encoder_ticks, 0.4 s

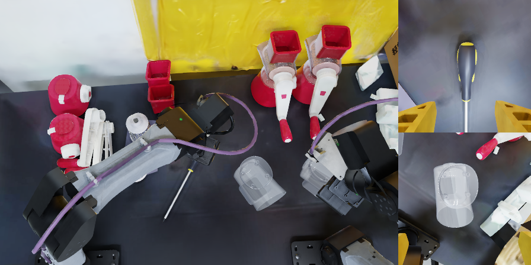R joints 25 56 73 -91 14 -25, 156 -282 250, 33 -11 -94, 69 -65 32, 92. L joints -50 108 86 -55 -4 -21, 264 9 109, 19 -11 -98, -49 -87 0, 46. Camera 9 15 969, 32 -1 -95, -4 -100 0
2332,2686,2874,1011,2210,1767,92,1474,3280,3023,1417,1999,1814,46

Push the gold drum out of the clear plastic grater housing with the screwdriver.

2336,2689,2873,1023,2212,1767,93,1473,3280,3023,1417,1999,1814,46
